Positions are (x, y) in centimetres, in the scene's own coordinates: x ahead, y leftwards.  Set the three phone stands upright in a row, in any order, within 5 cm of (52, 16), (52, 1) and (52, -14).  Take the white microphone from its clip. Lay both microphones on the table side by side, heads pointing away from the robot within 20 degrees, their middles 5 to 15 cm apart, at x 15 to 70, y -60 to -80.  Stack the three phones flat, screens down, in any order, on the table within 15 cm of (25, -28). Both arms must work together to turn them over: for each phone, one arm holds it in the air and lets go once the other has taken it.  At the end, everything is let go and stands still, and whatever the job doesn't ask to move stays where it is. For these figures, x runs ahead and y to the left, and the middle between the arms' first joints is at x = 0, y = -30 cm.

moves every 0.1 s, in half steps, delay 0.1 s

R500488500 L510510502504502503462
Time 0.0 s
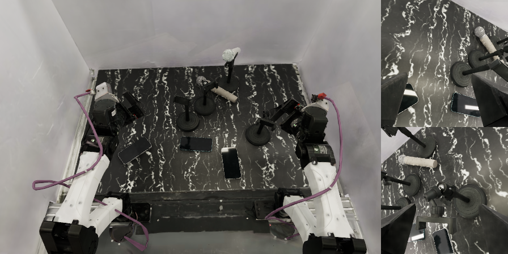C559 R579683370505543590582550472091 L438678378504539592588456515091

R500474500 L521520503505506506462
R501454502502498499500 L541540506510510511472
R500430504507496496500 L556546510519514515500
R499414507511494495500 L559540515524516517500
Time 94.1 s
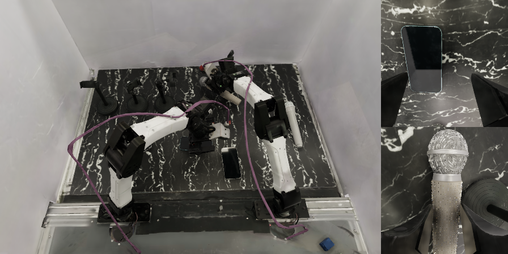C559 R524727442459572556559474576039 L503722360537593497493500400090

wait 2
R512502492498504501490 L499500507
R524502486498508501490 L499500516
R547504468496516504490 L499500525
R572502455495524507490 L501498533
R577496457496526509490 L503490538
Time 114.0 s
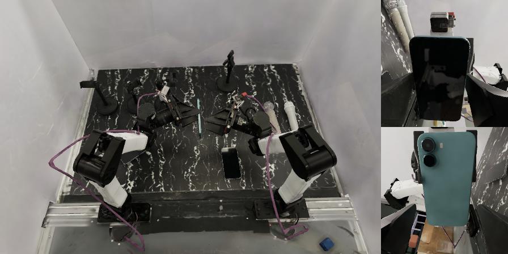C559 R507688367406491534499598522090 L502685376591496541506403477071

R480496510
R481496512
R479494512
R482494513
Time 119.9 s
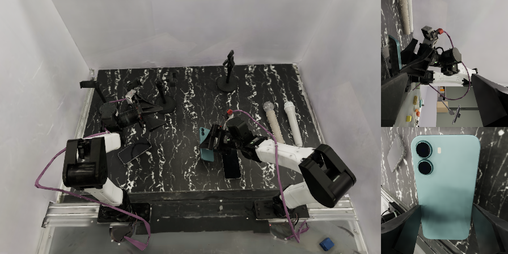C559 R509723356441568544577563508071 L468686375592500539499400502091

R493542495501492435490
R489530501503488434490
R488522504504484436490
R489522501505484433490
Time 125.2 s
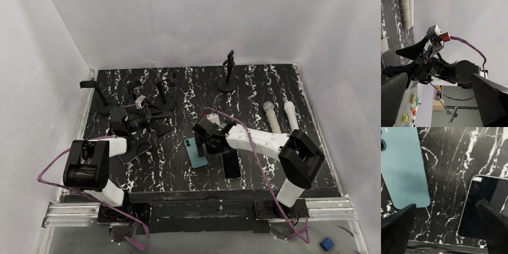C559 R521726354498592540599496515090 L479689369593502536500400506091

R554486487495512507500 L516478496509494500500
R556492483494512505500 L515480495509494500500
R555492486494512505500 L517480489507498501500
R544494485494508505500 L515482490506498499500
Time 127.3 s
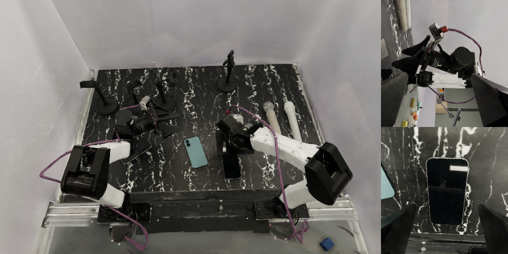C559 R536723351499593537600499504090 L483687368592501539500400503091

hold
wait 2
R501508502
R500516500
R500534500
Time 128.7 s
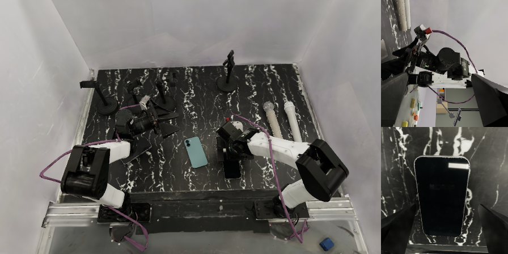C559 R538734349500594535600498504090 L483686368592500539500400502091

R488522512
R488524512
R490524512
R490522512
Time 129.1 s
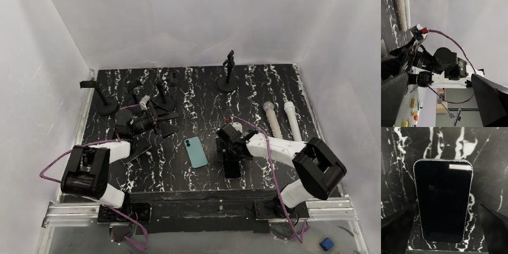C559 R538737349500593536600499504090 L483686368592500539500400502091

R492518511
R490512512
R492510511
R491508509
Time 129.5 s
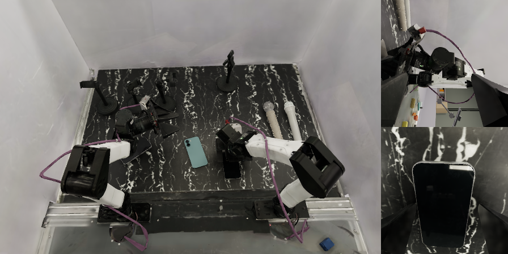C559 R538738349499593536600499504090 L483687368592501539500400502091

R493508508
R493508508
R495506507
R496504506
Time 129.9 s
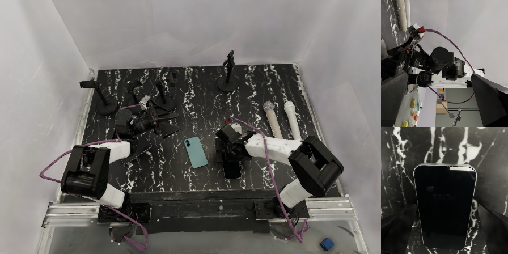C559 R537739350499593537600499504090 L483687368592501539500400502091

R498504505
R498504505
R497504504
R497504504
R497504504
R497504504
R497504504
R497504504
R497504504
R497504504
R499502503
R497498504
R499500503500500500460
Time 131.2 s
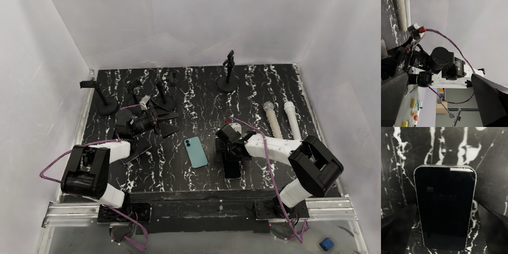C559 R537739350499593537600499504090 L483687368592501539500400502091

R497500504500502500460
R498500501499500498460
R497500499497500499460
R497500499497500499460
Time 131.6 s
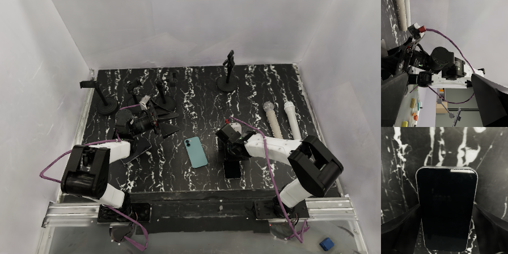C559 R537739351500593538600499503071 L483687368592501539500400502091

R497500499497500499460
R499488498
R499476498
R499448498498500501490
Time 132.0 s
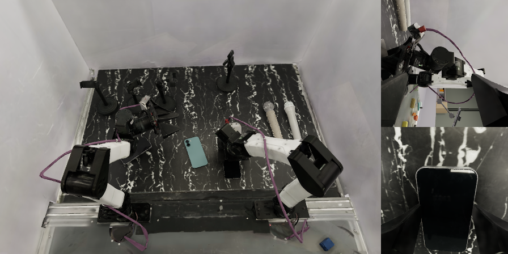C559 R537739351500593537600499503071 L483687368592501539500400502091

R497420499499500503490
R491410504500500518490
R484410508503500534490
R482430504502500548490
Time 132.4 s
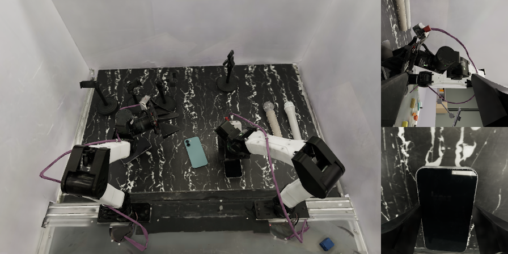C559 R537732350497593536600502502071 L483687368592501539500400502091

R481448503500498554490
R479466497498494559490
R470474495500490563490
R462468501504490567490
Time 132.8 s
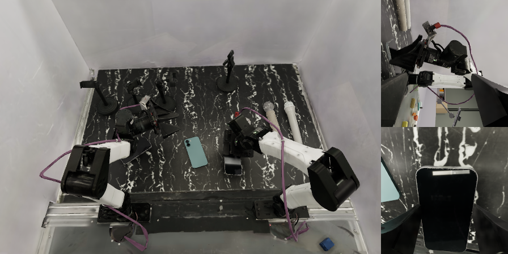C559 R538729350479592534597524496071 L483687368592501539500400502091

R453458510508488570490
R446444518511488572490
R440432523512488574490
R436420525515488575490
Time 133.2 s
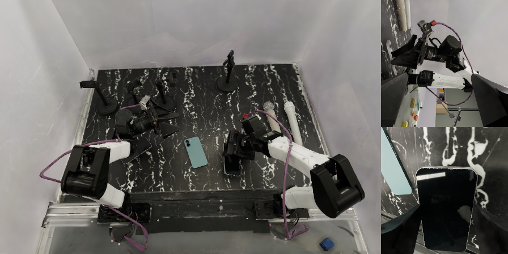C559 R535729351457584533588548493071 L483687368592501539500400502091

R432408525514490578490
R432402525514492578490
R434398524514492578490
R432392529513492576490
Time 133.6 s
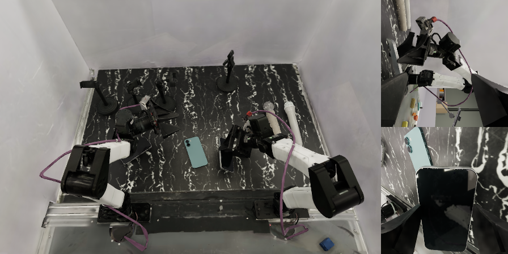C559 R529723355435567536570571492071 L483687368592501539500400502091

R429390533513490576490
R426386539511490572490
R425382542514490569490
R434384537514490560490
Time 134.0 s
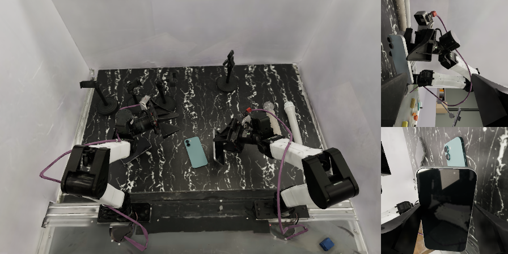C559 R520715361420547537547588489071 L483687368592501539500400502091

R433376540518490558490
R429368542520490557490
R427362543523490556490
R428356545526490556490 L507500501
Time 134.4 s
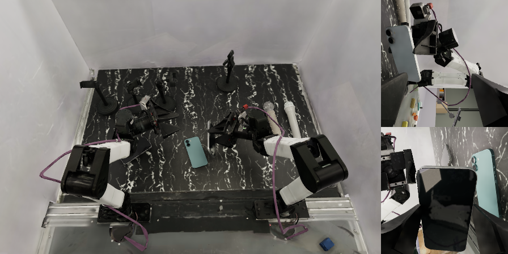C559 R512710367413532538528595485071 L483687368592501539500400502091

R435356541527490554490 L513500503
R444364535525490550490 L517500503499500498500
R456378524525492541490 L515498504
R467390514524492535490 L521496505
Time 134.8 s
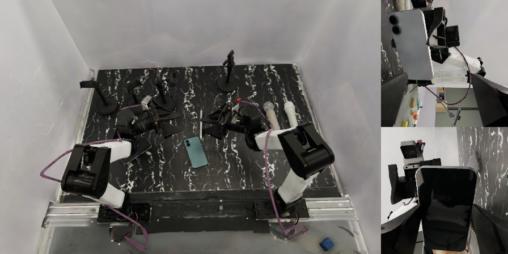C559 R504701374409516539511598486071 L485687368593501538500400503091

R472400507525492528490 L525494505
R477408507524494526490 L530492505503498496500
R480416505524494522490 L527494505
R482420504523494520490 L521494507
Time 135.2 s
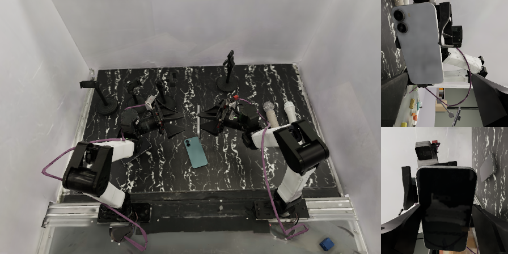C559 R502697376408509539504599487071 L488688368593501537499400503091

R486424503524496517490 L514492506
R487426500523496515490 L516490505
R488430499524496513490 L518492505
R490434498524496513490 L520492504
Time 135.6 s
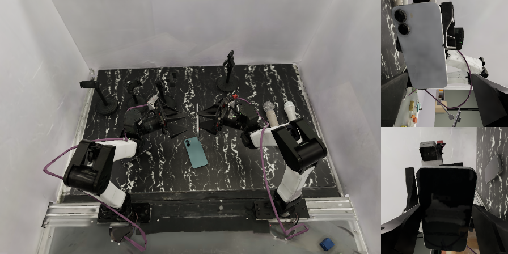C559 R501696376408507539502599486071 L491687368592500538499400503091

R491434500524496513490 L513494503
R491434500524496513490 L506494504
R493440499521496512490 L502494504
R496456496515496508490 L502494504
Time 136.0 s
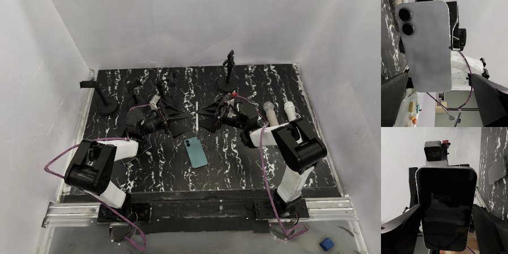C559 R500691377408501538498600493071 L492687369592500538499400503091

R499472494509498504490 L501494502
R501484493 L501494502
R501488493 L503494501
R502490495 L503496501
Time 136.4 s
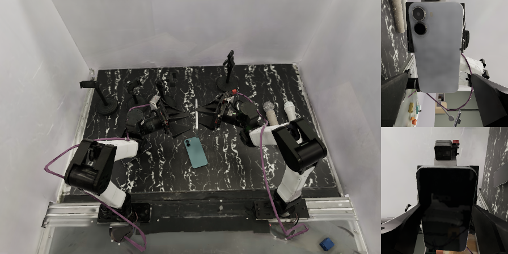C559 R500688377408498538497600496071 L492687369592500539499400503091

R501496497
hold
R500506500
R500506500
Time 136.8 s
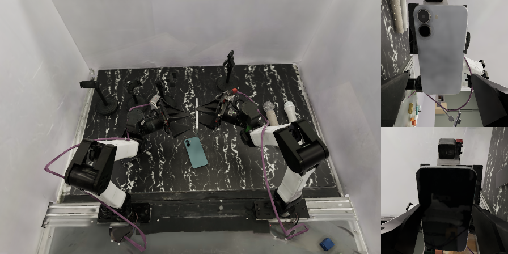C559 R500687377408497538496600497071 L493687369592499539498400502091

R500506500
R500506500
R500506500
R500506500
R500506500
R500506500
R500506500 L504500500
R500506500 L507500501
R500506500 L518498500
R500506500 L525498501
R500506500 L522498500
R500506500 L519500502
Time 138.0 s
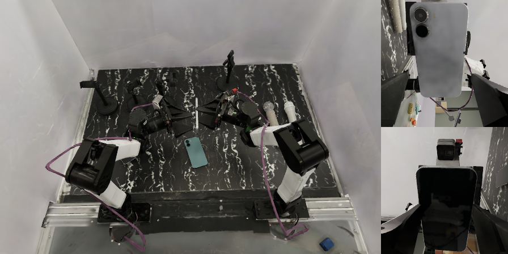C559 R500687377408497538496600497071 L496686368593499537498400502091

R500504500 L513502505
R500504500 L514504506
L516504505
L515504504
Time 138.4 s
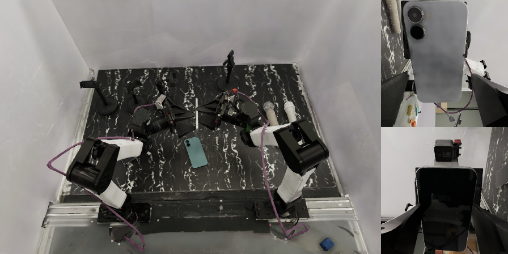C559 R500687377408498538496600497071 L499686368593499538498400501091

L513504505
L508504503
L504504504
L499504503
